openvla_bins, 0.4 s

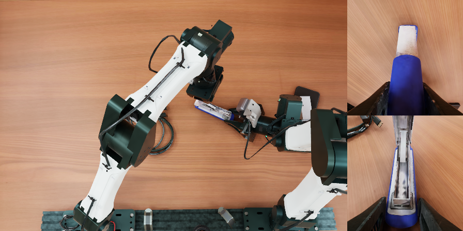R 176 4 918, -79 -24 57, 45 -85 27, 34. L 101 -58 843, 22 41 89, 44 -85 28, 30. Camera 888, -2 -32 -95

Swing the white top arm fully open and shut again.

128 127 127 132 127 126 0 145 143 147 125 134 125 75
